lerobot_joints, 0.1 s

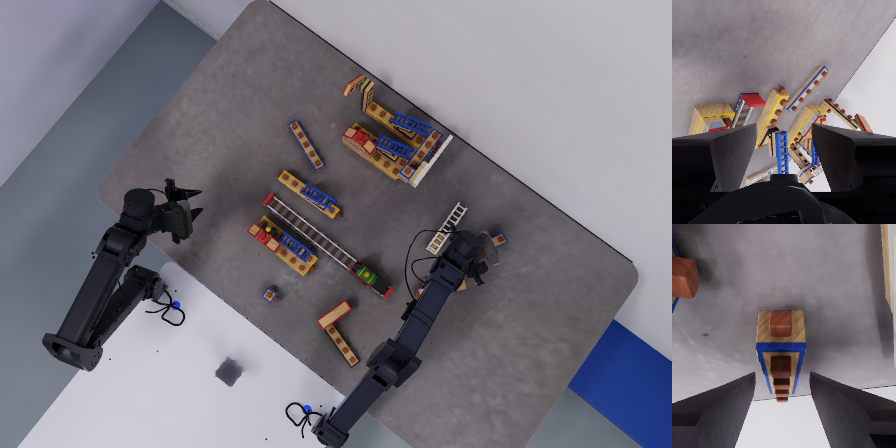R joints 1 144 122 -31 19 24, 623 -337 43, 57 -30 -77, 47 88 0, 45. L joints 15 47 40 -37 24 76, 265 311 182, 73 -20 -66, 67 43 61, 45. Camera 296 -116 1526, 10 9 -99, 61 -79 -1
{"right_j1.pos": 0.9, "right_j2.pos": 143.5, "right_j3.pos": 121.6, "right_j4.pos": -30.5, "right_j5.pos": 19.4, "right_j6.pos": 23.6, "right_grip.pos": 51, "left_j1.pos": 14.7, "left_j2.pos": 47.3, "left_j3.pos": 40.0, "left_j4.pos": -37.0, "left_j5.pos": 23.5, "left_j6.pos": 76.0, "left_grip.pos": 51}

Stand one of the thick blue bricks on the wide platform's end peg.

{"right_j1.pos": 0.6, "right_j2.pos": 144.9, "right_j3.pos": 122.3, "right_j4.pos": -29.9, "right_j5.pos": 19.6, "right_j6.pos": 23.4, "right_grip.pos": 51, "left_j1.pos": 14.7, "left_j2.pos": 47.3, "left_j3.pos": 40.0, "left_j4.pos": -37.0, "left_j5.pos": 23.5, "left_j6.pos": 76.0, "left_grip.pos": 51}
